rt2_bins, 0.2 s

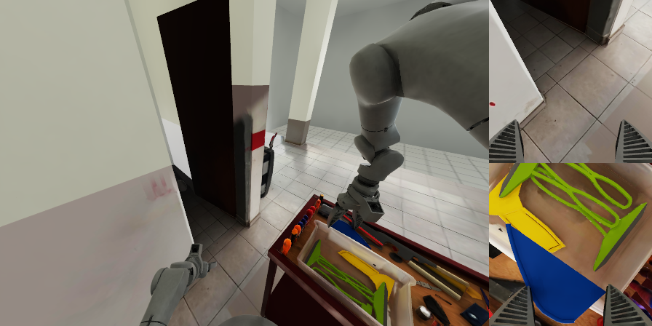R 447 -394 132, 4 0 -100, 14 99 0, 89. L 447 236 -182, 51 0 -86, 1 -100 0, 119. Base. Camera 54 25 662, 87 -1 -50, -1 -100 0

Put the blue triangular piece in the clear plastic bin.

0 91 142 126 127 127 128 77 128 128 128 128 128 128 2 128 128 128
